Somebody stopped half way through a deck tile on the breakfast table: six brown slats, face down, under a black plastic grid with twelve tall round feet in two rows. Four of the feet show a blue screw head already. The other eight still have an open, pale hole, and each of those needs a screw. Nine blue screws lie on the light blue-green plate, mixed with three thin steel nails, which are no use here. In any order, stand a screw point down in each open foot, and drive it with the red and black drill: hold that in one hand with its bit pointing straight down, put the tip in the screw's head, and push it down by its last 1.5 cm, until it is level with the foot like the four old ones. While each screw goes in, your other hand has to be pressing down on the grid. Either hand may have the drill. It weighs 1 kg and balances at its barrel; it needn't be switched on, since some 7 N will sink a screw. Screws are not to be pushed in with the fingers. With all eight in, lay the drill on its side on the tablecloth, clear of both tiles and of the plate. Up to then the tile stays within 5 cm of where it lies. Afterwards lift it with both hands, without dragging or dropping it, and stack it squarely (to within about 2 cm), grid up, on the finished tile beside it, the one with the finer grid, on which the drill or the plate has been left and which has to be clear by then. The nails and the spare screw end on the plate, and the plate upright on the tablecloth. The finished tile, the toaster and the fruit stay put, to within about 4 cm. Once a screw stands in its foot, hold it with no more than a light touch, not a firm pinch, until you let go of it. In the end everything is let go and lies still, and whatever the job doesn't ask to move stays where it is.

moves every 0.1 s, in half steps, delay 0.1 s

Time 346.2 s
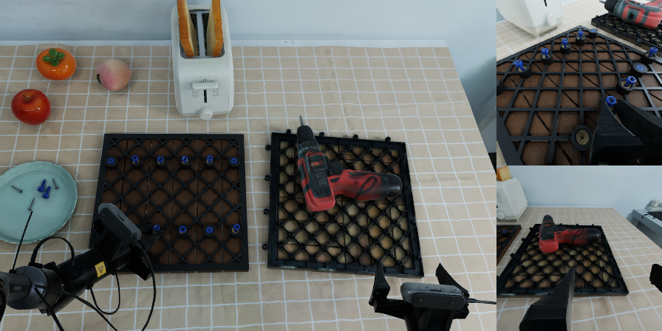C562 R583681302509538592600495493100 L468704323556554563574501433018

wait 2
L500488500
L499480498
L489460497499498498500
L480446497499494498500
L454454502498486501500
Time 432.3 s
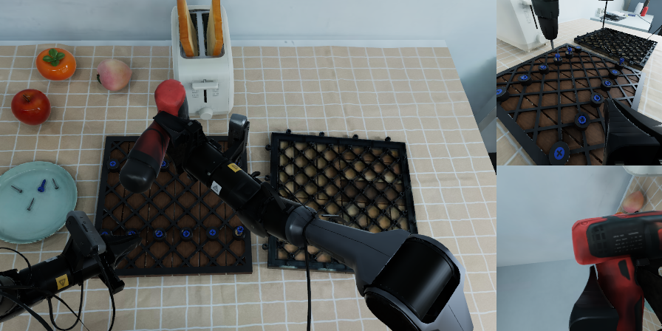C562 R475654353425505566498600490050 L464696315572542556563494423001

R511502499503500505490 L578518515501482511500
R504502500503500505490 L579520512502482512500
R504500503 L576520511501482511500
R505500504 L575522512501480511500
R505500504 L560520515500480509500
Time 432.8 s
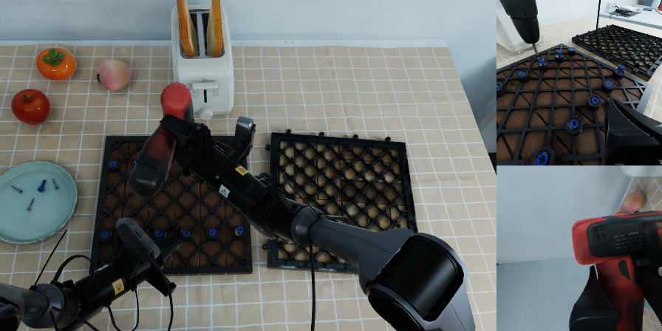C562 R476655352424503564497600492050 L482699316564545563571498429001

R506500506 L549520515499482507500
R506500506 L529528512498488505500
R506500506 L516536509499492503500
R506500506 L508540507
R506498506 L506536508
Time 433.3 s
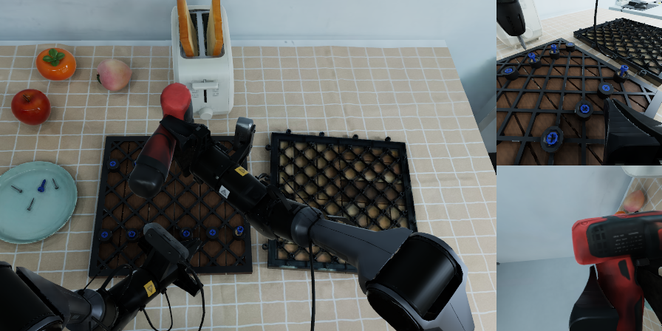C562 R476655352423502564496600492050 L489704317556548568577500436001

R505500504 L504532503499500503500
R502500504 L500532500497500506500
L499528498493500508500
L497530495491500509500
L497530495491500509500
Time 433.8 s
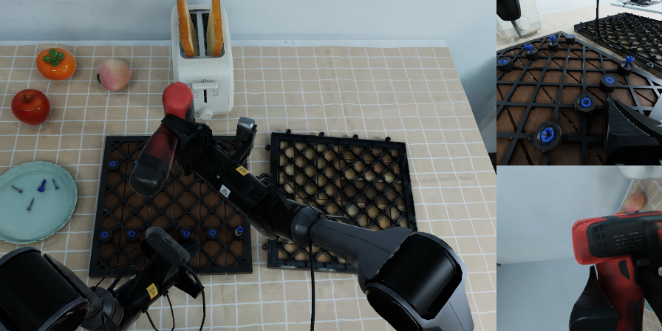C562 R477655353424502565495600492050 L489708317556548568577500436001

L497528495491500509500
L496528493493500508500
L496530493491500509500
L494528494491500509500
L496528493491500509500
L494526494493500508500
L494524494492500506500
L494524492492500506500
L493524490492500506500
